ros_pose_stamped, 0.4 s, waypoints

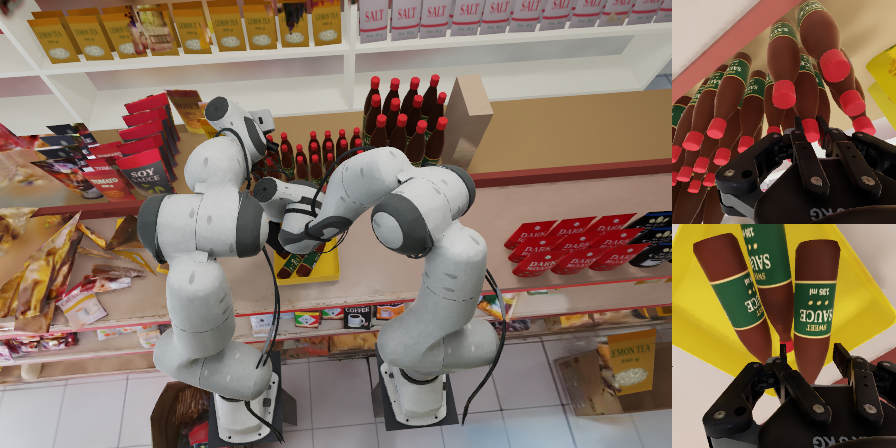R 441 60 73, 16 -18 -97, 73 69 -1, 55. L 692 143 189, 35 -24 -91, 57 82 0, 20. Camera -161 -16 1234, 47 -3 -88, -8 -100 -1
right_pose: {position: {x: 0.4412, y: 0.0601, z: 0.0729}, orientation: {x: 0.392, y: 0.912, z: -0.051, w: 0.109}}
right_gripper: {position: 0.0549}
left_pose: {position: {x: 0.6919, y: 0.1427, z: 0.1889}, orientation: {x: 0.289, y: 0.932, z: -0.063, w: 0.208}}
left_gripper: {position: 0.0196}

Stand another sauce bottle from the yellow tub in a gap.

right_pose: {position: {x: 0.4425, y: 0.0610, z: 0.0620}, orientation: {x: 0.393, y: 0.912, z: -0.051, w: 0.112}}
left_pose: {position: {x: 0.6921, y: 0.1429, z: 0.1806}, orientation: {x: 0.290, y: 0.931, z: -0.062, w: 0.211}}
left_gripper: {position: 0.0001}
